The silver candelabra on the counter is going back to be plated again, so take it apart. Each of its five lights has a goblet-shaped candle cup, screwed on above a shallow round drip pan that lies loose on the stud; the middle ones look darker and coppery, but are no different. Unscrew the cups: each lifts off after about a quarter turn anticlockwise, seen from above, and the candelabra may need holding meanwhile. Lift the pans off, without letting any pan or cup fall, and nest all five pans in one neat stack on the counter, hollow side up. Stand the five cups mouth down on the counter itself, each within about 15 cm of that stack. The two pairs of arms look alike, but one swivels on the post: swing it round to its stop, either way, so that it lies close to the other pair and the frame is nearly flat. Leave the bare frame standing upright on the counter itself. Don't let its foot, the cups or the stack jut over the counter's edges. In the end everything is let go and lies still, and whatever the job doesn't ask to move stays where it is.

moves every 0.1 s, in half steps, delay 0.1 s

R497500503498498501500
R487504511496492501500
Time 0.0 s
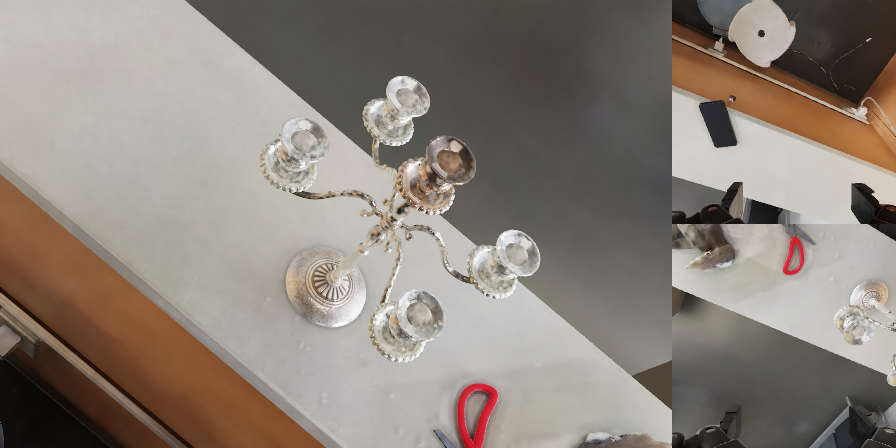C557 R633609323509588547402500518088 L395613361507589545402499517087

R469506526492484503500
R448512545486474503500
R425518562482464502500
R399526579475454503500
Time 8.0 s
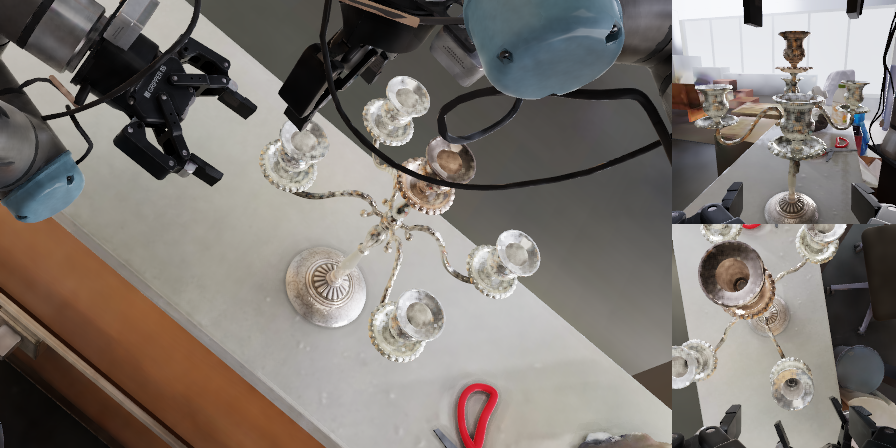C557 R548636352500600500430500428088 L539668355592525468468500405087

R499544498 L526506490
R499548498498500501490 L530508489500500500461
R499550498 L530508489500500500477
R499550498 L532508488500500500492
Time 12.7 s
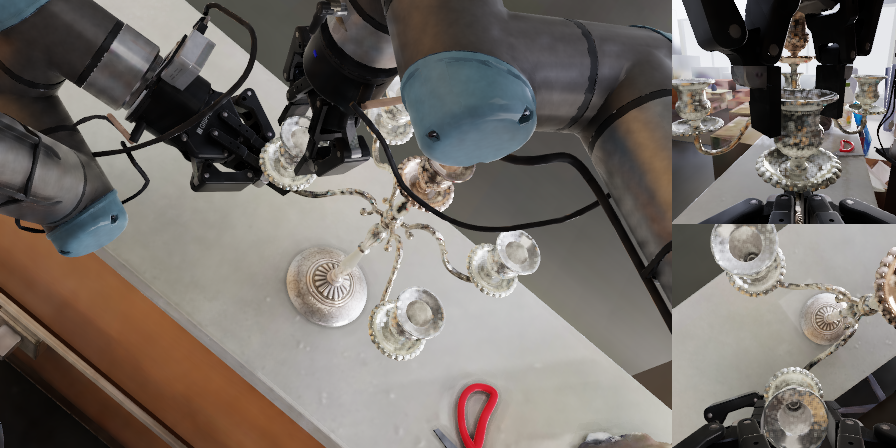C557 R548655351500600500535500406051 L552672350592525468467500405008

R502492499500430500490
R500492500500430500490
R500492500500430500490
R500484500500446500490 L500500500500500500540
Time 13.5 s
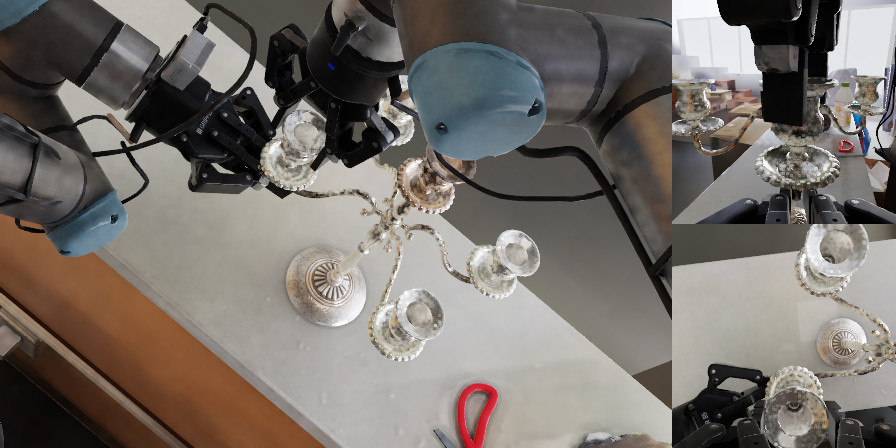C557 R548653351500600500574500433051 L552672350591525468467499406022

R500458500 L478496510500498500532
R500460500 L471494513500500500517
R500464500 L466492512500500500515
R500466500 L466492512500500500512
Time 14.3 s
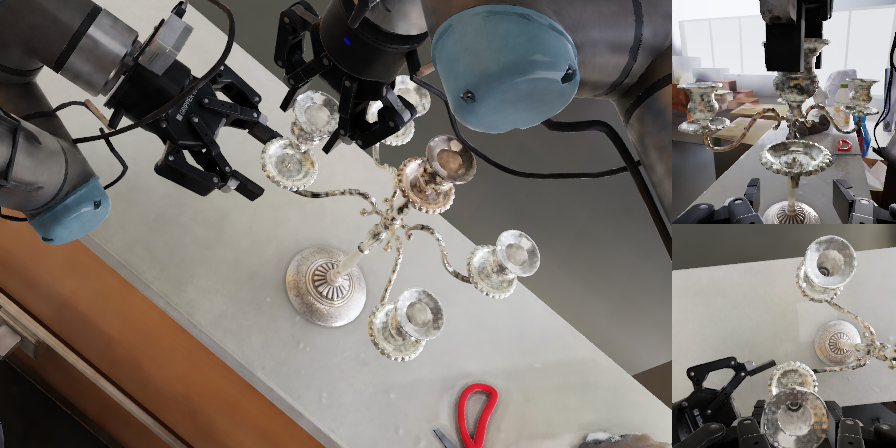C557 R548645351500600500575500434051 L546670352592524468467500405063

R501478502 L479496508
R501480502 L479496508
R500480500 L481498507
R502482499 L481498507
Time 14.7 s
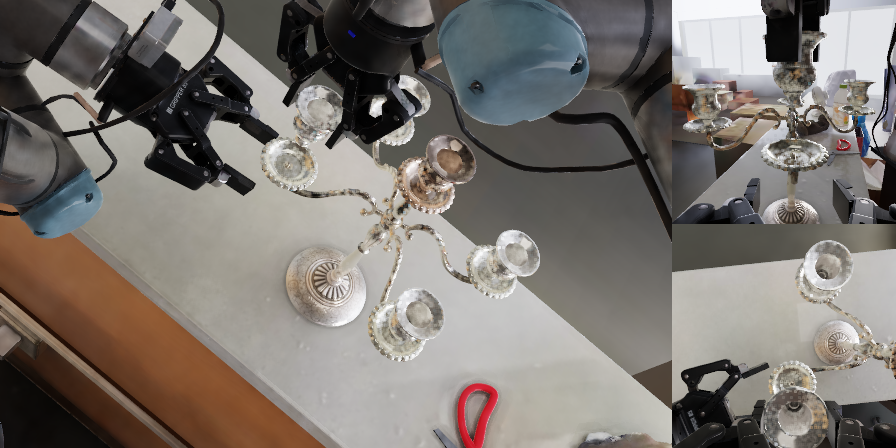C557 R548643351500600500575500434051 L544669353592524468467500405063

R502484499 L483498506
R502484499 L485498505
R500486500 L488498507
R501486502 L489498506
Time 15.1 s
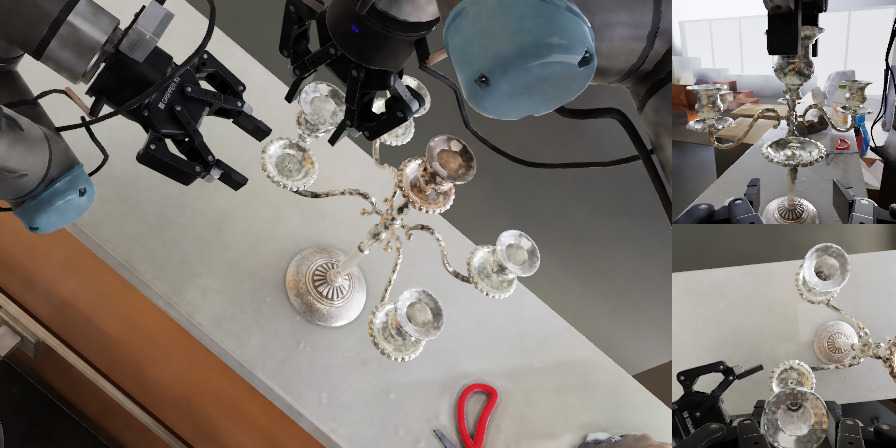C557 R548641351500600500575500434051 L542669353592524468467500405063

R501488502 L489498506
R501488502 L491498503
R500490500 L491500503
R500490500 L491500503
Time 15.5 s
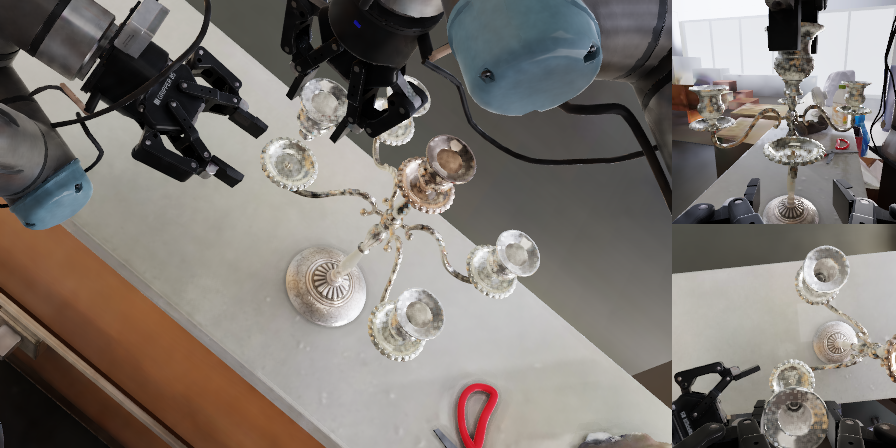C557 R548640351500600500575500434051 L541668354592524468467500405063

R500490500 L491500503
R500490500 L491500503
R500490500 L491500503
R502490499 L491500503
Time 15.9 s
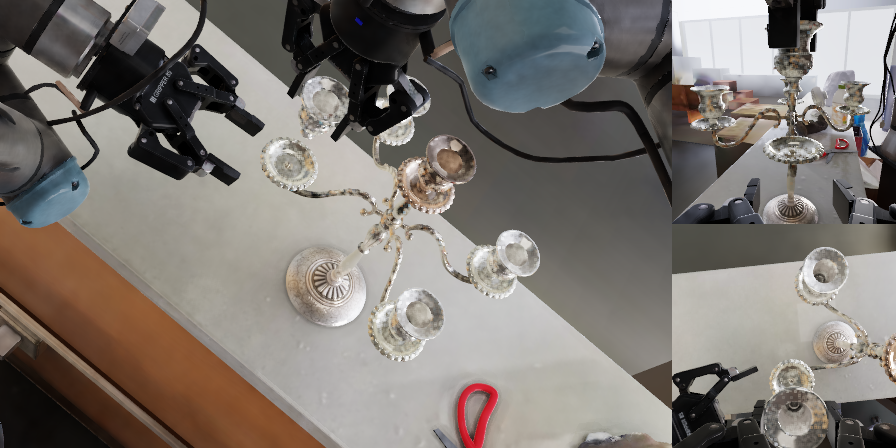C557 R548639351500600500575500434051 L540668354592524468467500405063

R502490499 L491500503
R502490499 L491498505
R500490500 L493500505
R501492502 L495500504
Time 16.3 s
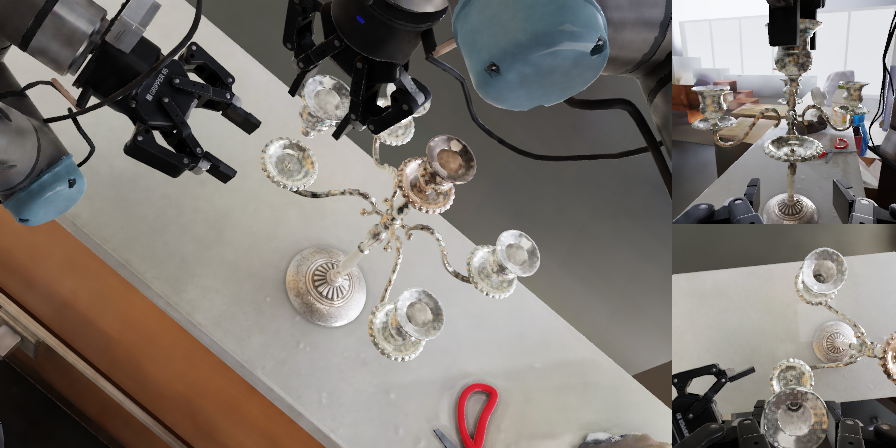C557 R548639351500600500575500434051 L539668354592524468467500405063

R501494502
R501494502
R500496500
hold
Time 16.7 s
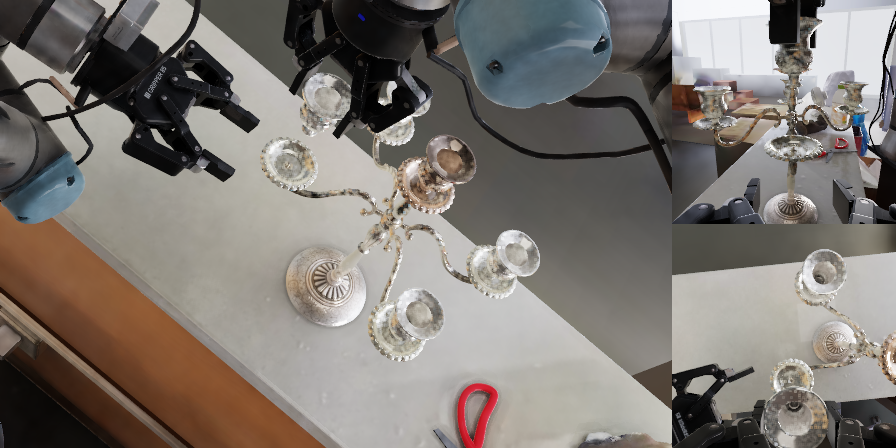C557 R548638351500600500575500434051 L538668355592524468467500405063

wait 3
L499500498502500499500
L499498498509500497500
L497496499521500492500
L497494499533498486500
L495490498548498480500
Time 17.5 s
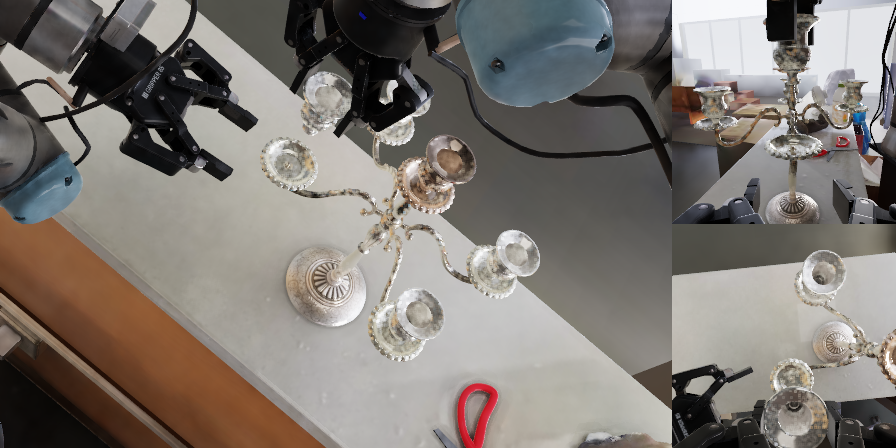C557 R548638351500600500575500434051 L538668355592524469468503405063

L493486498561496475500
L489482498575496473500
L485476499585494469500
L480468499595492468500
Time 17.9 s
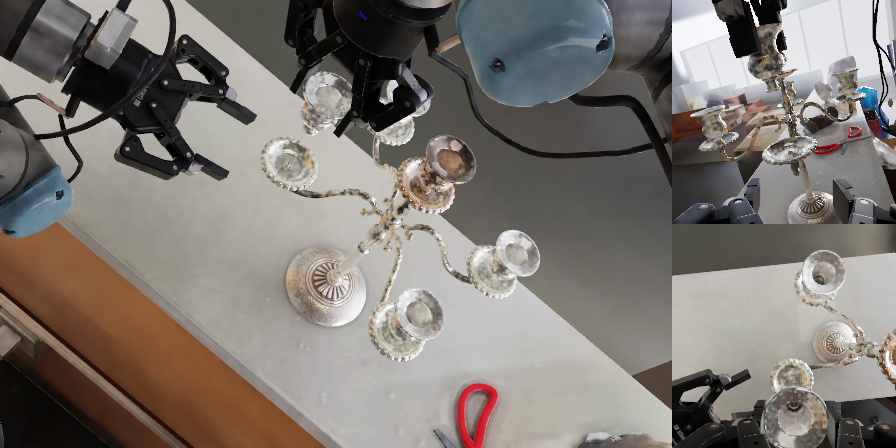C557 R548638351500600500575500434051 L537667355595522476470529409063

L474462499602490465500
L468454499610486464500
L461448497615484464500
L454440498617480466500
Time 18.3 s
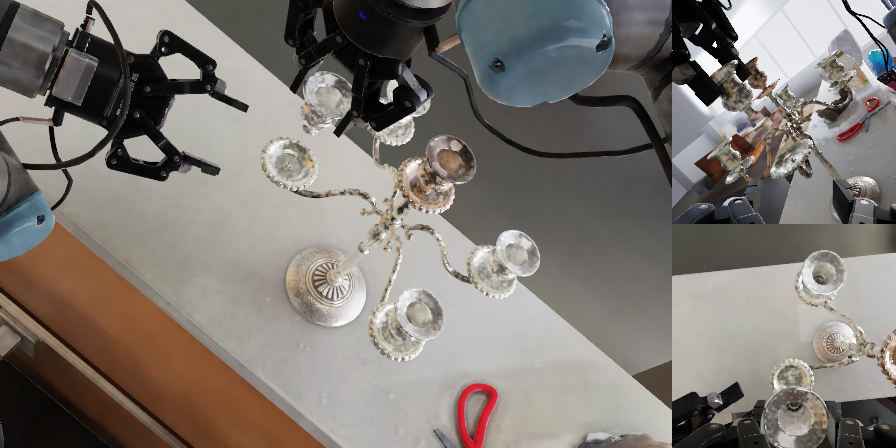C557 R548638351500600500575500434051 L534662355598516488480567428063

L447434496618478467500
L443430495616474468500
L436426494615472471500
L431424493611468472500
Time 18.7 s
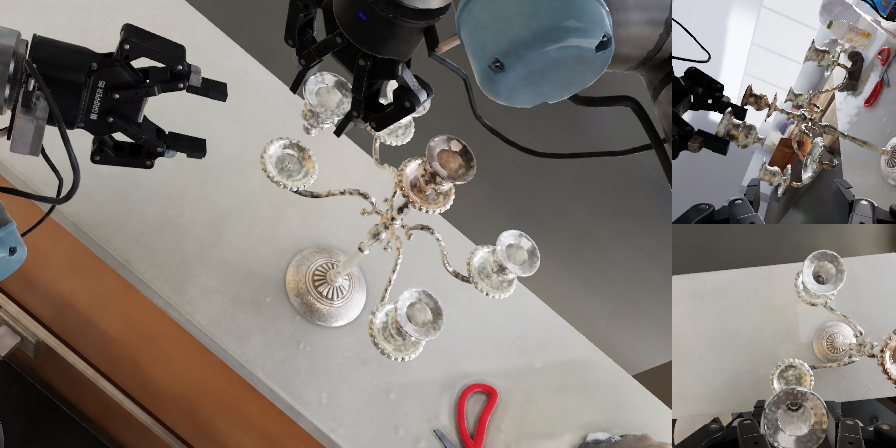C557 R548638351500600500575500434051 L528655354600504502497595468063

L427424493606468474500
L424426491598466477500
L424430491589466480500
L428436490579466484500
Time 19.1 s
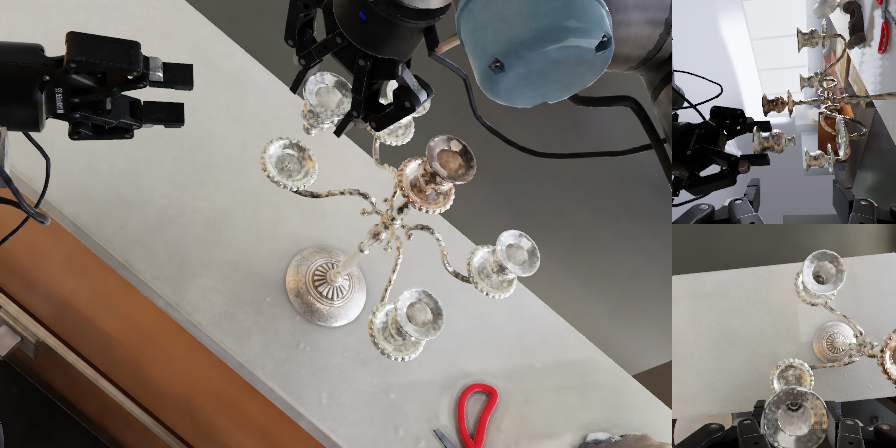C557 R548638351500600500575500434051 L520646354599489514509599513063

L433442491569470485500
L442450492557472488500
L451460494545478490500
L464470496531484493500
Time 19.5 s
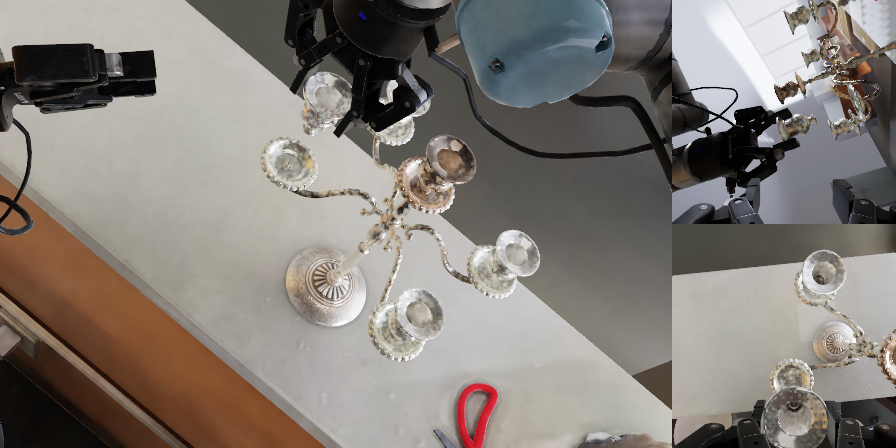C557 R548638351500600500575500434051 L511639353595478521511590543063

L477482496519490495500
L489490498512494498500
L495494498506496500500
L497496499
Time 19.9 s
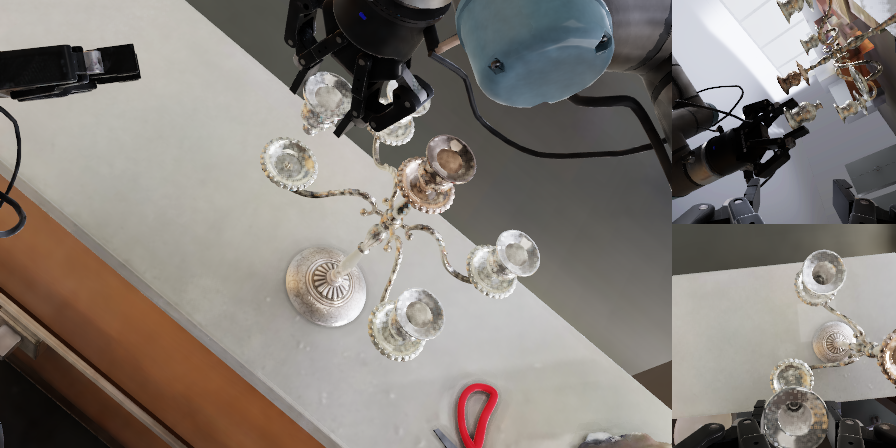C557 R548638351500600500575500434051 L508637352593473524510584553063

hold
hold
hold
hold
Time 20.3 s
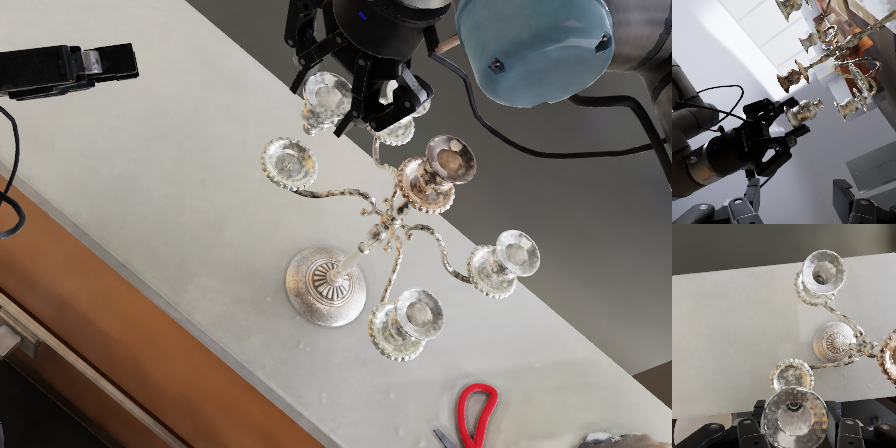C557 R548638351500600500575500434051 L508636352593473524510584554063

hold
R498500501498500501490
R488502502491496503490
R475506503479494508490
R459508504467490514490
R442508504454488521490
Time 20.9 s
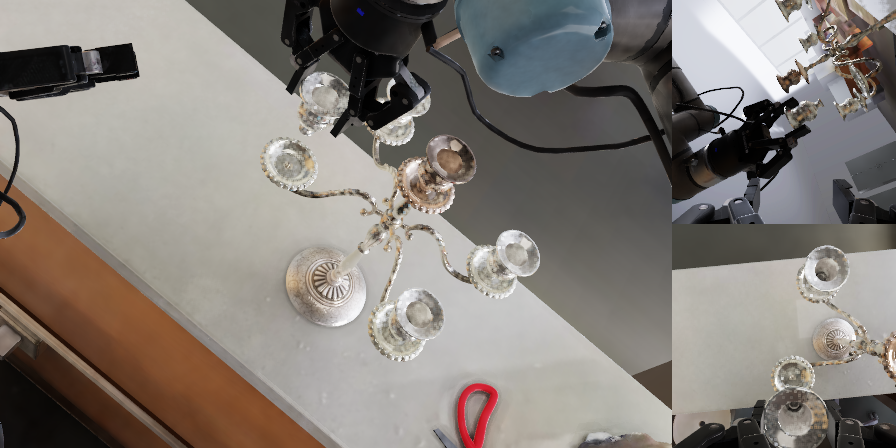C557 R547638351499600496576499435051 L508636352593473524510584554063

R427506503442488528490
R415502501433488533490
R407496502428490537490
R401488504425494540490
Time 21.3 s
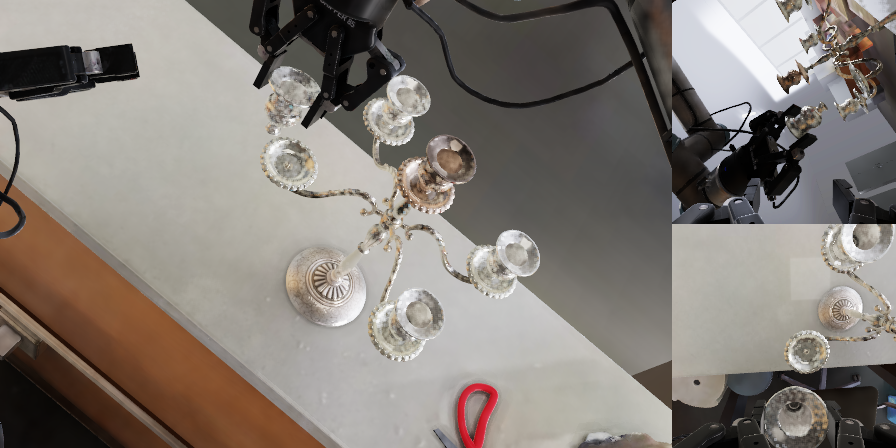C557 R539639352489596474580493440051 L508636352593473524510584554063

R400482507423498541490
R402476510426502542490
R407474515430506541490
R415474518435510537490
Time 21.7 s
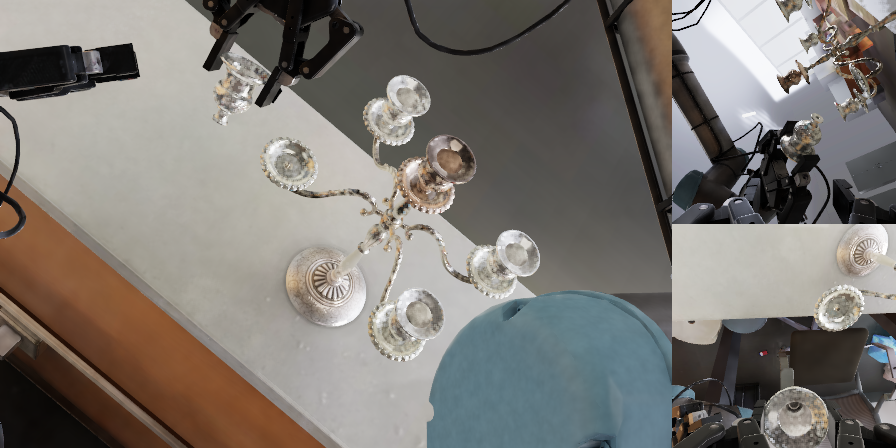C557 R527637352475580445582488445051 L508636352593473524510584554063

R427476520444510533490
R439480520455510527490
R455486516466508519490
R470490511479506512490
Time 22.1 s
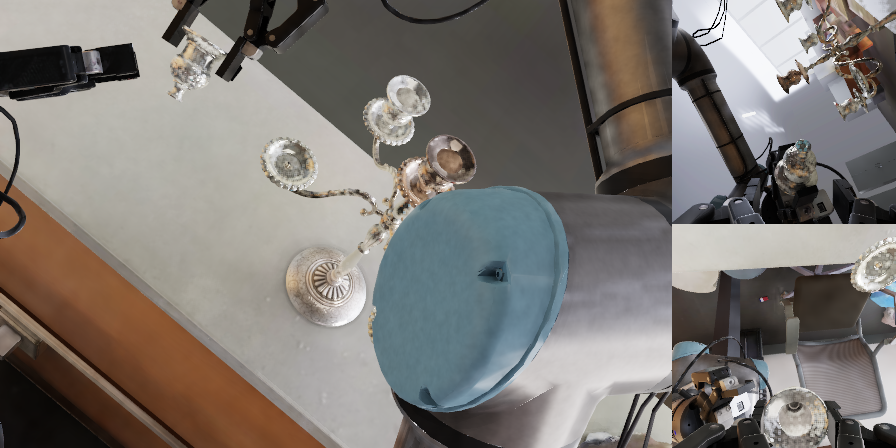C557 R517634354461558428582486445051 L508636352593473524510584554063

R483496506488504507490
R491498503495502504490
R497500503
hold
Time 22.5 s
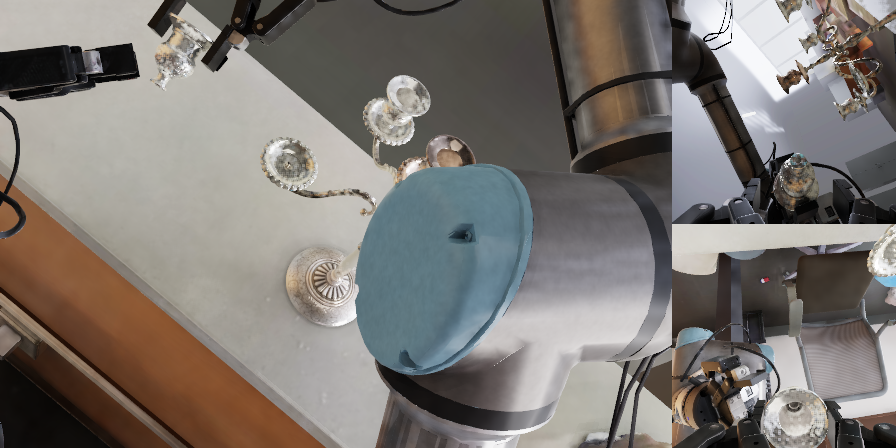C557 R515633355459553426581485444051 L508636352593473524510584554063

hold
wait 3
L511500502
L525498504
L527498503
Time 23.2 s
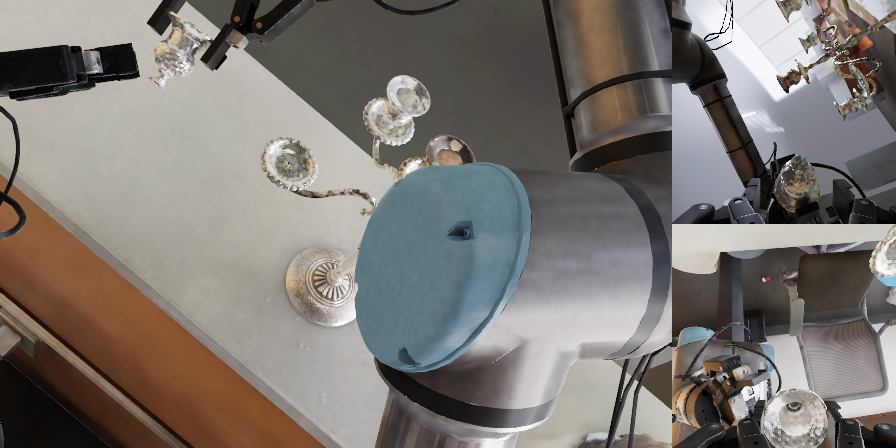C557 R515633356458553426582486444051 L508636352593473524510584554063

L534498505500502500492
L534496507500502500491
L534496507500502500491
L534494507
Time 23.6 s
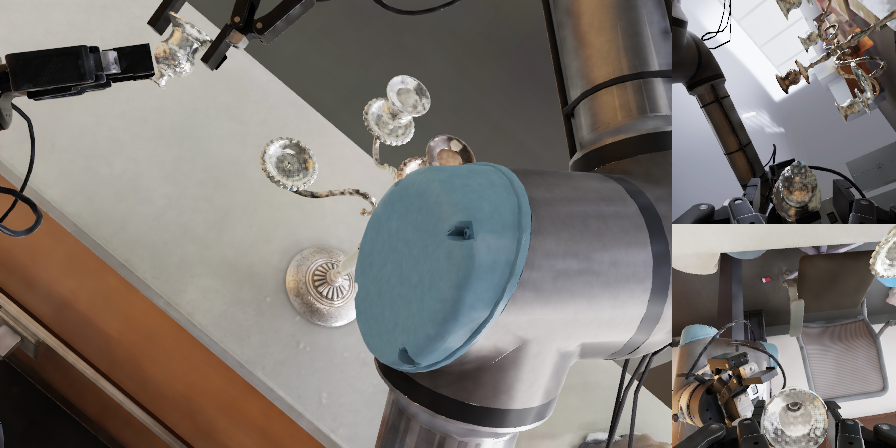C557 R515633356458553426582486444051 L512636353593473524510584554061

L532494505500500500495
L530492506
L527492505
L521494505
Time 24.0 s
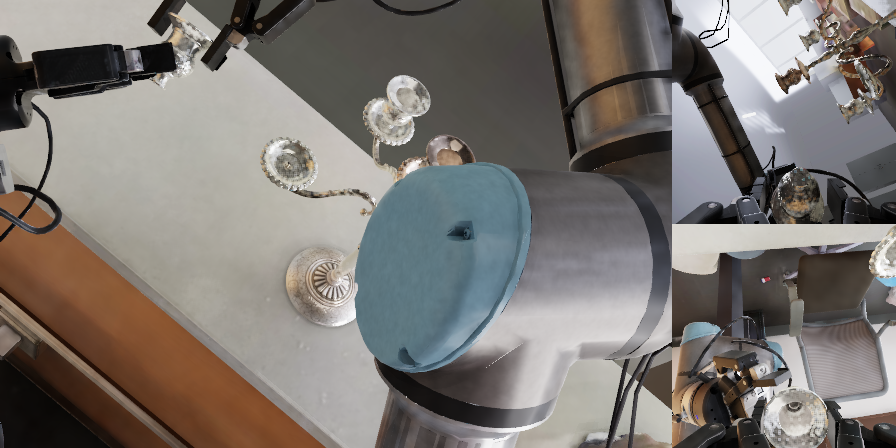C557 R515633356459553426582486444051 L515635354593473524510584554054

L514496503500500500460
L509498501500500500460
L504498501500500500460
hold
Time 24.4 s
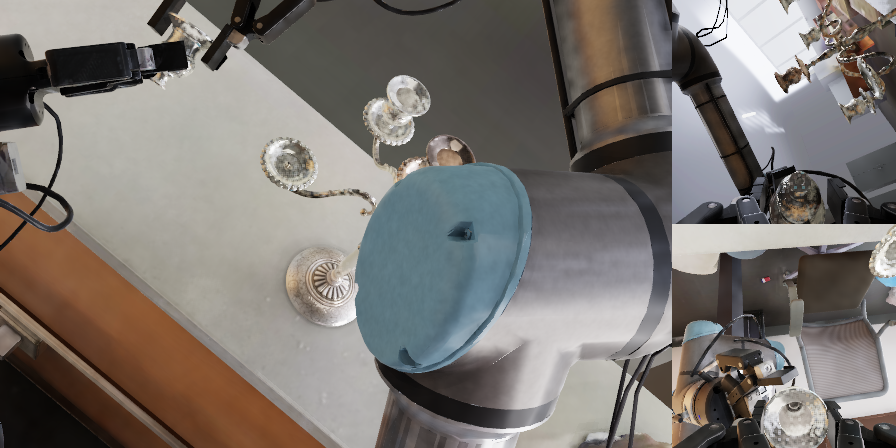C557 R515633355459553426582486444051 L517634354593473524510584554050

L502500499500500500460
L501498497500500500466
L501498497500500500466
L501498497500500500466
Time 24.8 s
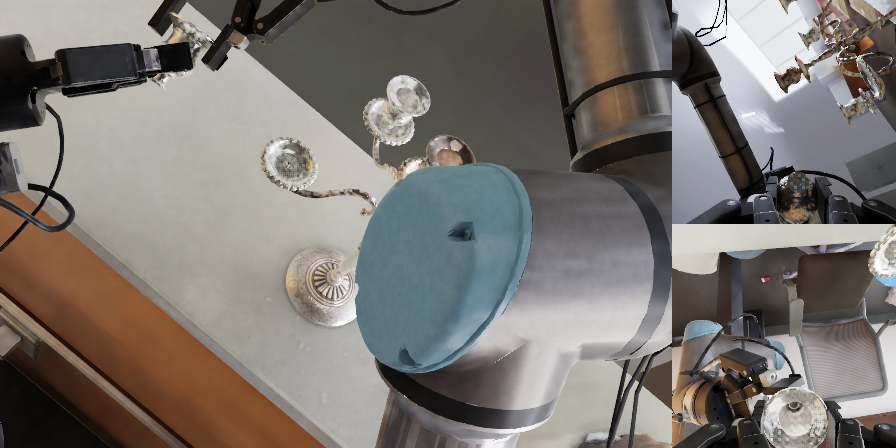C557 R515633355459553426582486444051 L517634354593473524510584554034

L499500498
hold
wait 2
R498500501500500500518
R498500501500500500518
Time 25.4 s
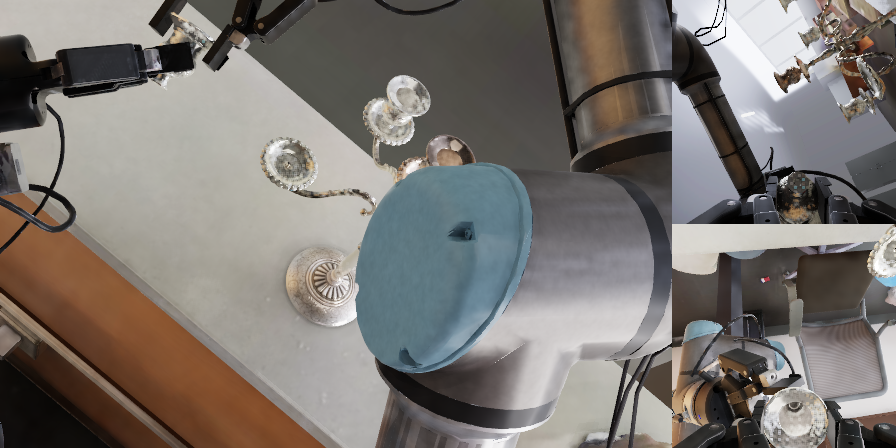C557 R515633355459553426582486444051 L518634354593473525510584554034

R498498501500500500518
R498498501500500500518
R499494503500500500518
R499492504
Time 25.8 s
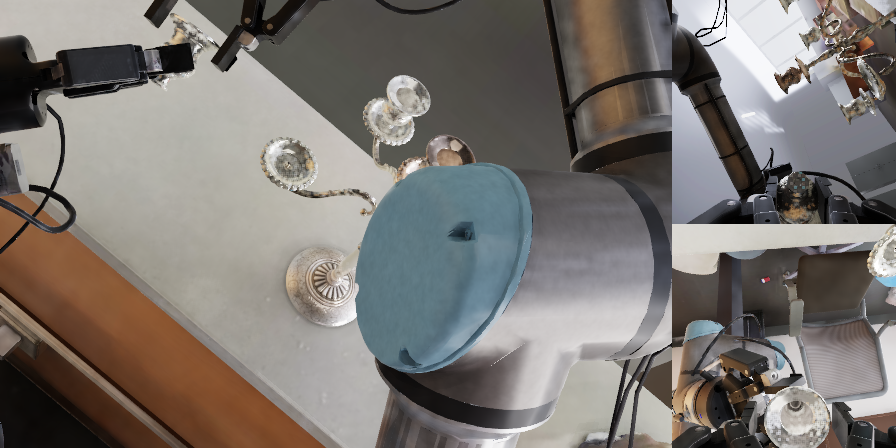C557 R515633355459553426582486444067 L518634354593473524510584554034

R503492508
R503492508
R505492509
R505492509
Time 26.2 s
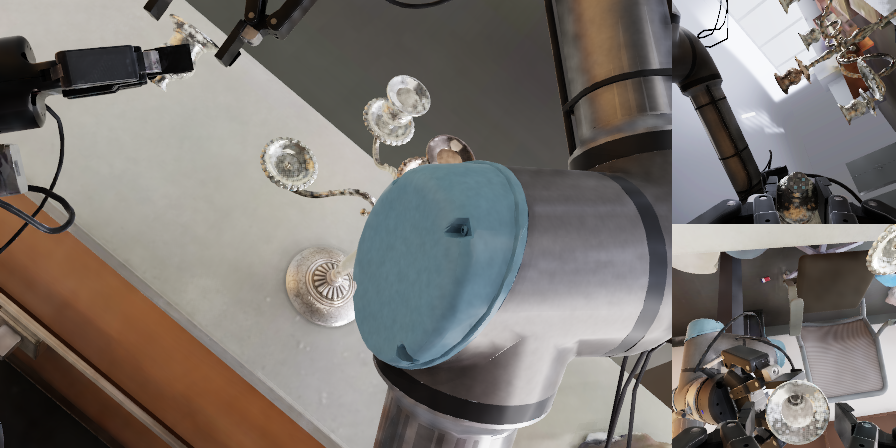C557 R515632356459553426582486444068 L518635354593473524510584554034

R505492509
R505494509
R505494507
R505496507
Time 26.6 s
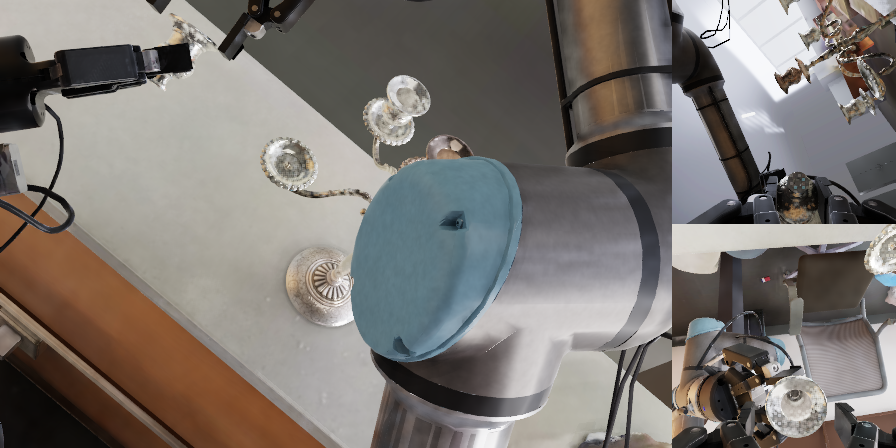C557 R515630357459553426582486444068 L517634354593473524510584554034

R507496506
R507496506
R507496506
R505496507
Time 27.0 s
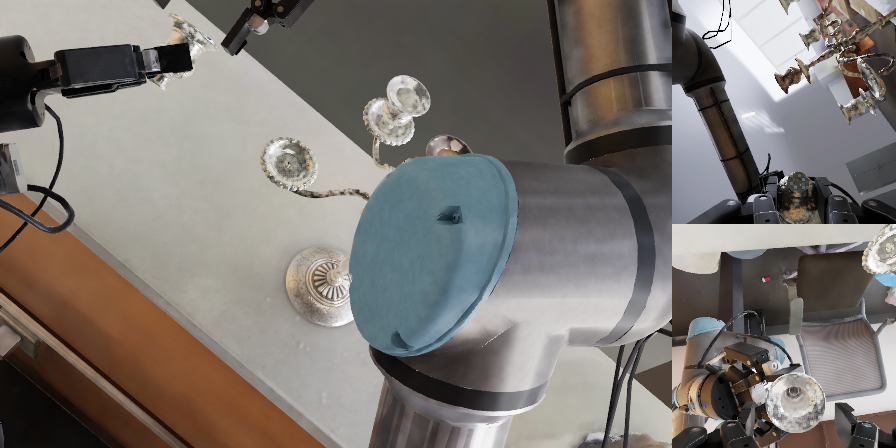C557 R516629357459553426582486444068 L517634354593473524510584554034

R504498505
R504498505
R504498505
R505496507
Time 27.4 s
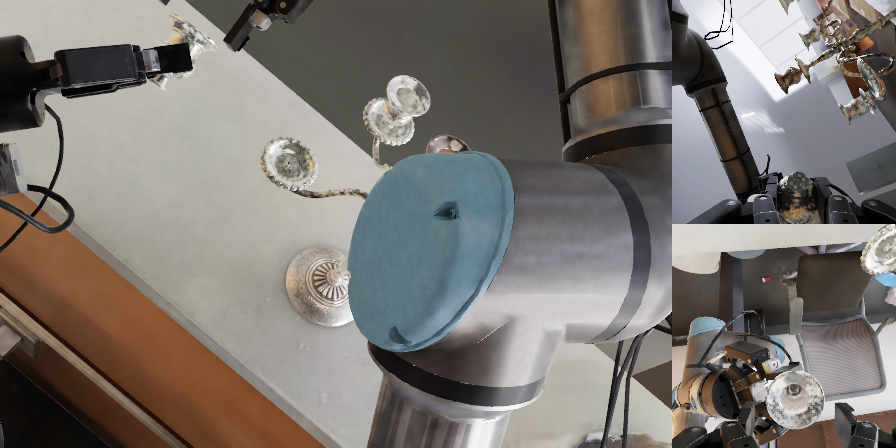C557 R516629358459553426582486444068 L517634354593473524510584554034

R504498505
R504498505
R503500503
R503502503
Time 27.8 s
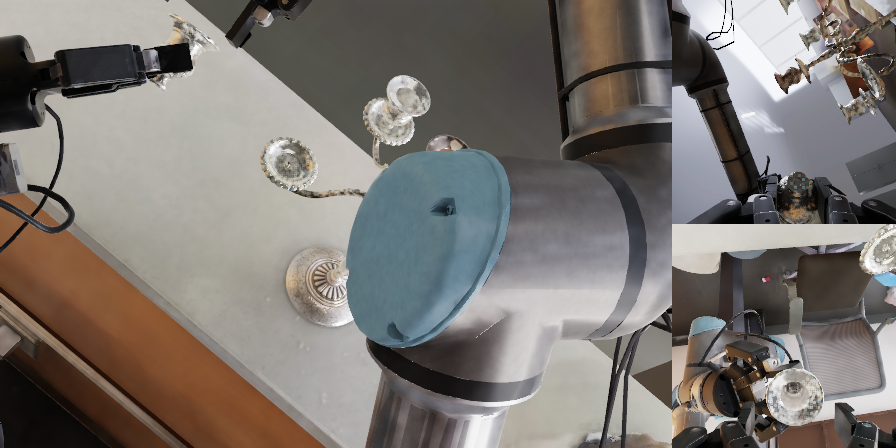C557 R516628358459553426582486444068 L517634354593473524510584554034

R503502501
R503504501
R503502501
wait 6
R502500499
R508498499501504496500
R516498498502506489500
R528496496503510480500
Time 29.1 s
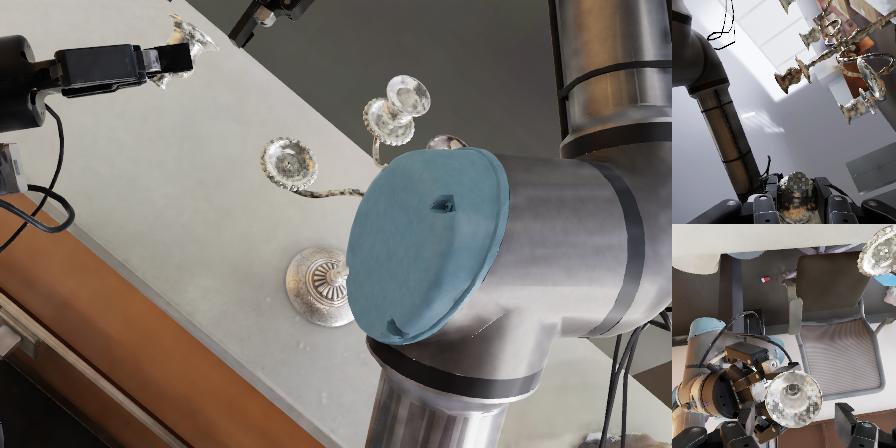C557 R517628359459553426581485444068 L517634354593473524510584554034

R540492492505516473500
R552490490506520464500
R564490487508526457500
R574490486509532450500
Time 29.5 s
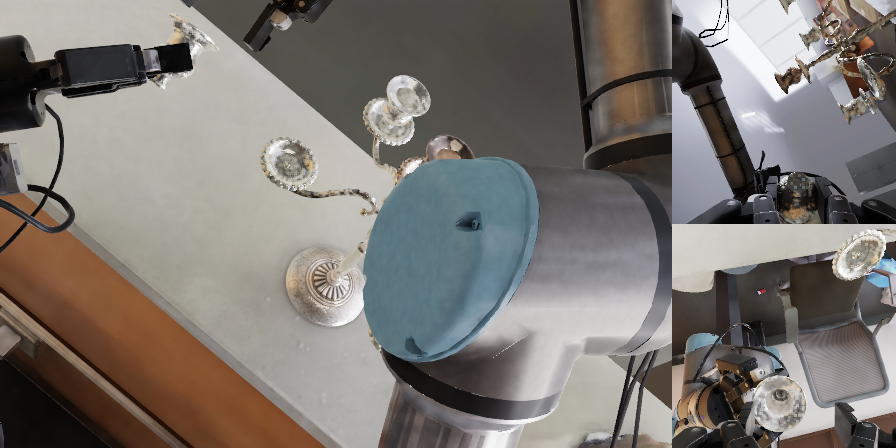C557 R521628358461559429576478439068 L517634354593473524510584554034

R584490484512538445500
R591490482514544439500
R597492479517550436500
R602494477519556436500
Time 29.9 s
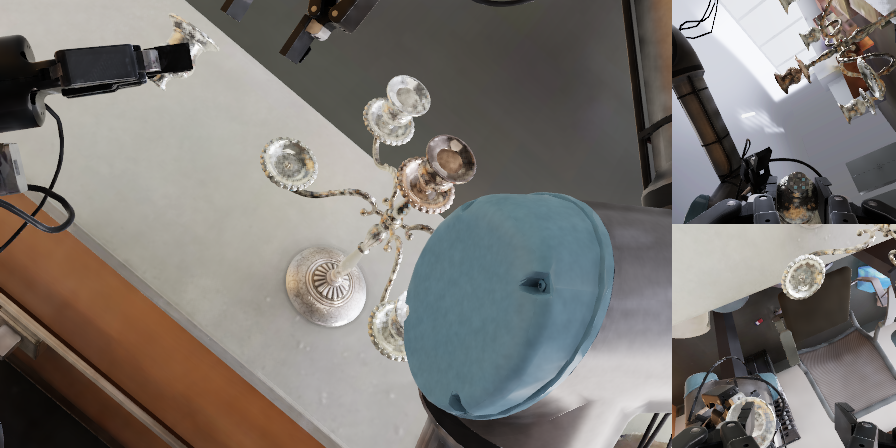C557 R531627357465570438560465428068 L517634354593473524510584554034

R606496474521564435500
R609498473523568436500
R611500470524574438500
R612500468527578439500
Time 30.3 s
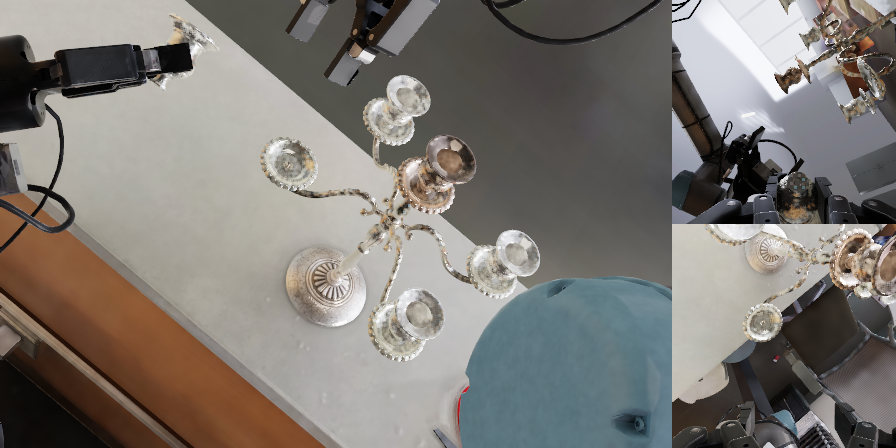C557 R543627354473583452529459413068 L517634354593473524510584554034

R609502466528580443500
R607502465529582447500
R604504464529582451500
R598506464531582457500
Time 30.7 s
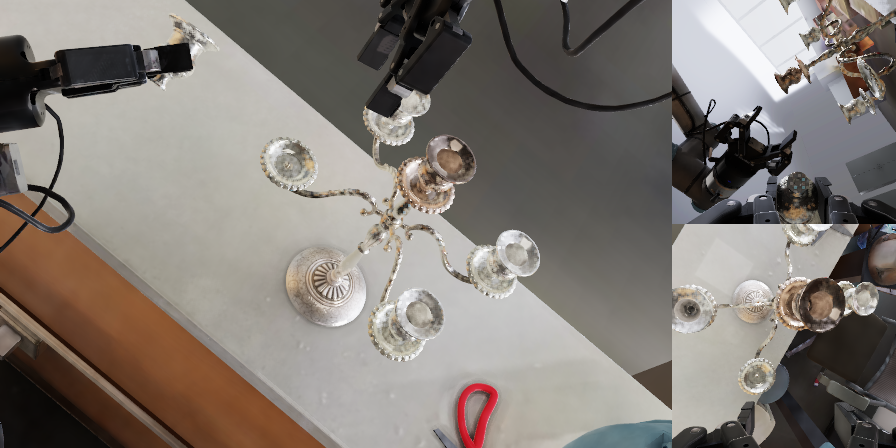C557 R556627350482594470490467406068 L517634354593473524510584554034

R591506464531580461500
R585506465530574466500
R575506466528568471500
R567506469525560476500
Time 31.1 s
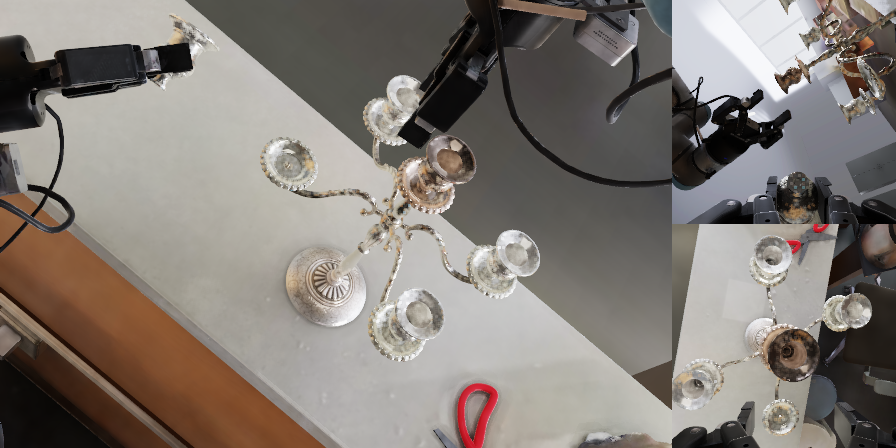C557 R567628346491599486455484412068 L517634354593473524510584554034

R556504473523552481500
R545504477518542485500
R532502484514530491500
R519502489509520495500
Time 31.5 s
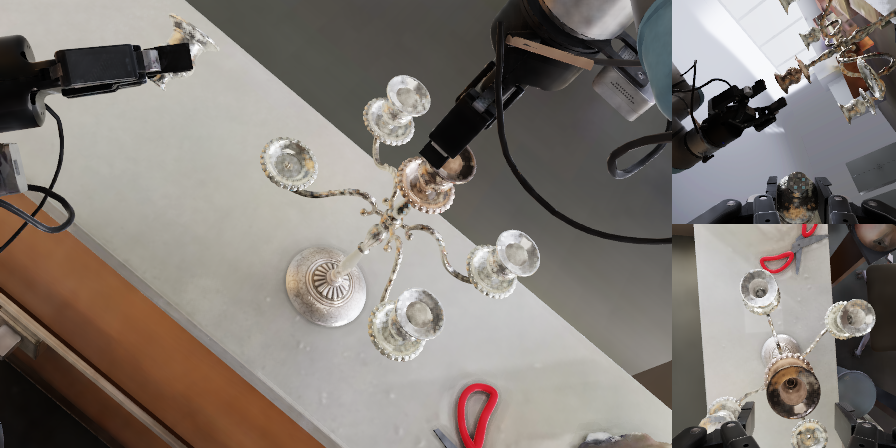C557 R575628343498600497435496424068 L517634354593473524510584554034

R511502494505512496500
R505500496504506499500
hold
hold
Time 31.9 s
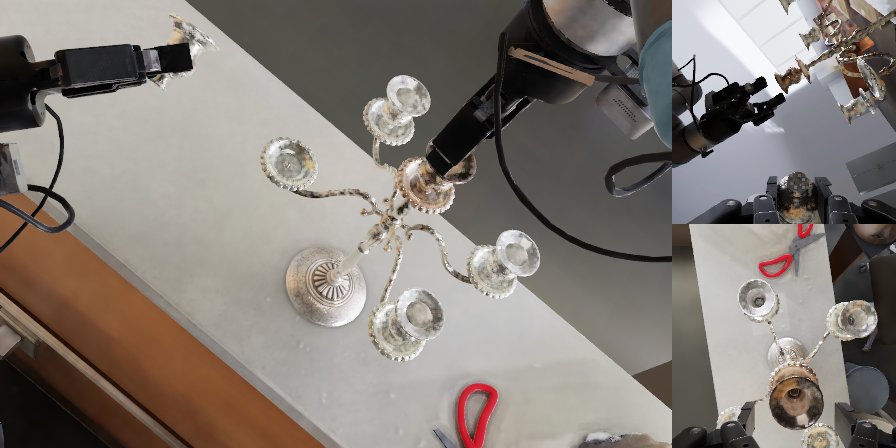C557 R576628342500600500431500428068 L517634354593473524510584554034

hold
hold
hold
hold
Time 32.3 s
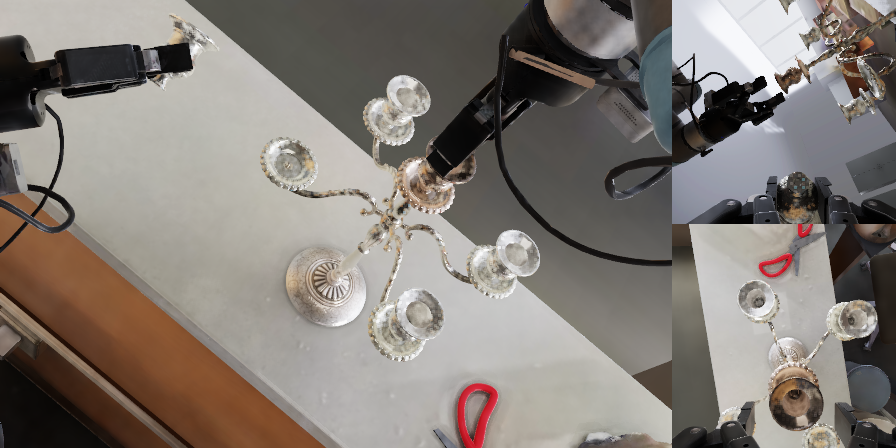C557 R577628342500600500430500428068 L517634354593473524510584554034

hold
L503502503498502501490
L513510512492502501490
L526522525481504505490
L542538544467504510490
L556556560452504513490
L569572577436504517490
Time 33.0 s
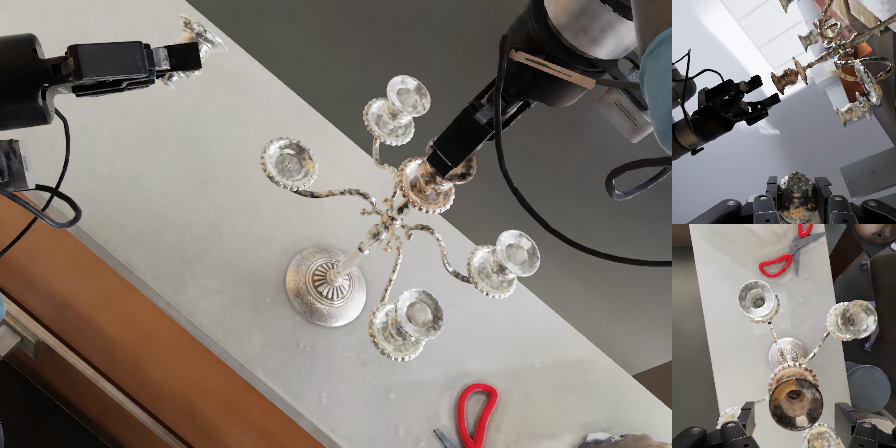C557 R577628342500600500430500428068 L520637357594477525509587548034

L577590593422504520490
L583604606410502522490
L583618617398498524490
L581630624390494525490
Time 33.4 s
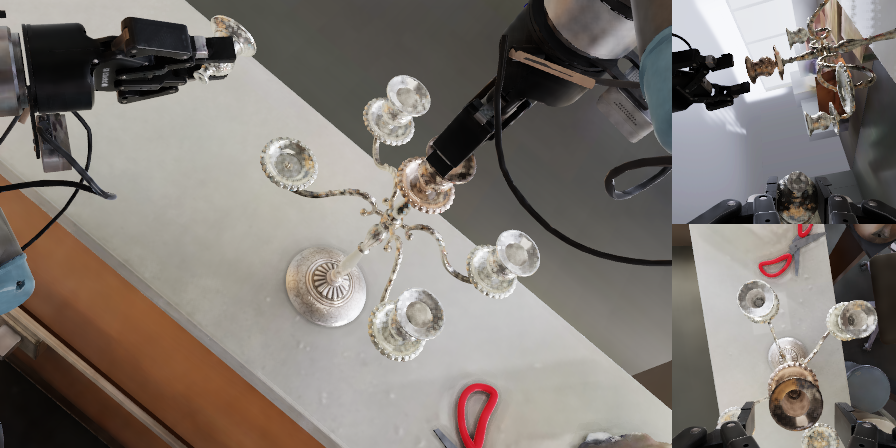C557 R577628342500600500430500428068 L529647367596492528502598519034

L575638628382488526490
L566644629377482526490
L556648629374474527490
L543650625373468525490
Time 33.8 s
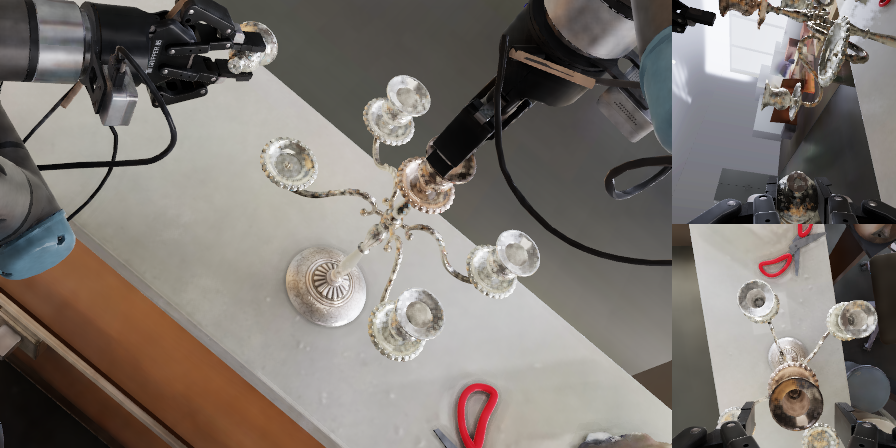C557 R577628342500600500430500428068 L540665384594520529491593465034

L533648618373462525490
L519642610377458526490
L507636600381454524490
L496626589389452523490
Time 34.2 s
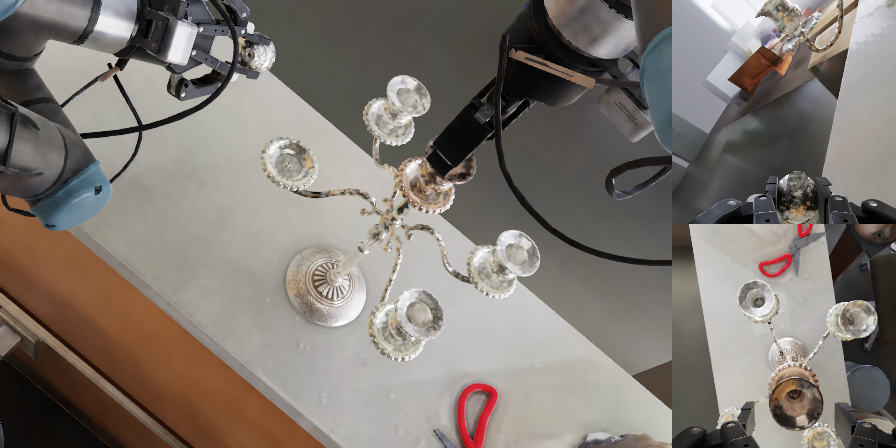C557 R577628342500600500430500428068 L544680396587542526490567426034

L488614579398452523490
L484602568408452521490
L480588556418456521490
L480572545430460519490
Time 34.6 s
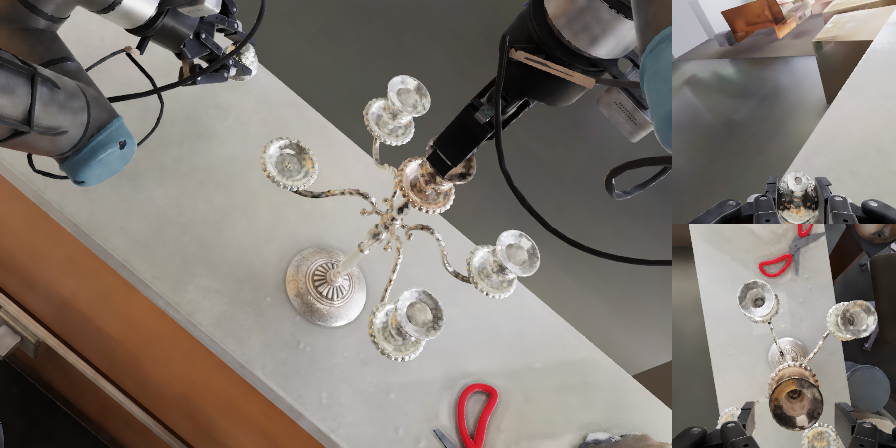C557 R577628342500600500430500428068 L543694406577560520503528404034

L481558535444468516490
L484540525459476511490
L489526517475484507490
L493516509486490503490
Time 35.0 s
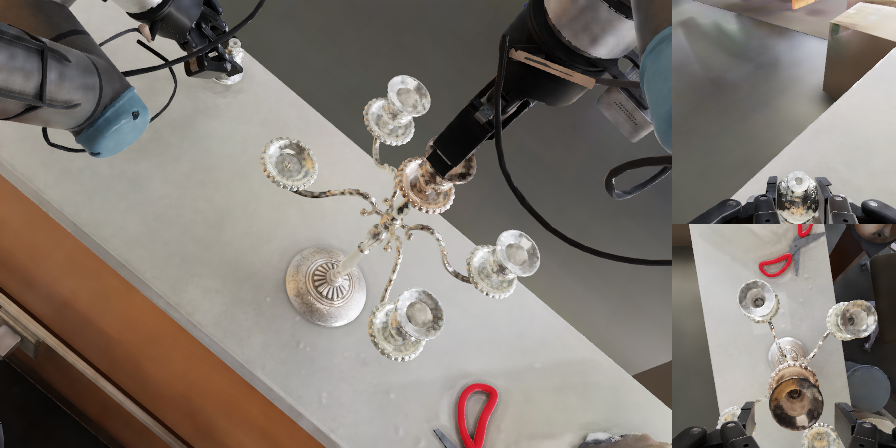C557 R577628342500600500430500428068 L541702411571569514516504401034

L496508506492494503490
L497504503
L499502503
hold
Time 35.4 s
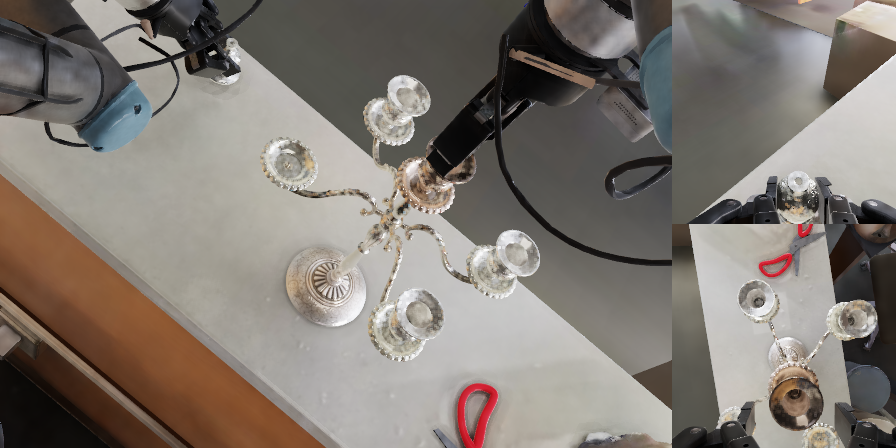C557 R577628342500600500430500428068 L540703411569571513519500402034

hold
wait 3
L500510500
L500520500
L500524500
